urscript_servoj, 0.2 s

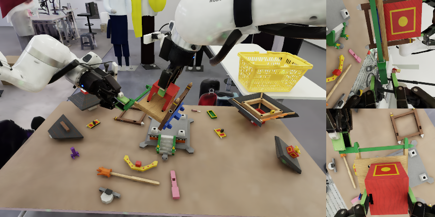R joints 27 -5 14 -113 11 126 -27, 441 15 281, 14 29 -95, 91 -42 0, 69. L joints -27 -2 24 -126 -59 85 41, 398 156 240, -41 -84 -35, -15 -32 93, 32. Camera -101 18 577, 82 1 -57, 3 -100 2
servoj([0.4650, -0.0906, 0.2361, -1.9730, 0.1926, 2.1986, -0.4725]) # right
rq_move(55) # right
servoj([-0.4730, -0.0305, 0.4252, -2.1977, -1.0257, 1.4820, 0.7202]) # left
rq_move(160) # left

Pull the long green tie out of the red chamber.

rq_move(172) # right
servoj([-0.4781, -0.0356, 0.4194, -2.2088, -1.0357, 1.4946, 0.7204]) # left
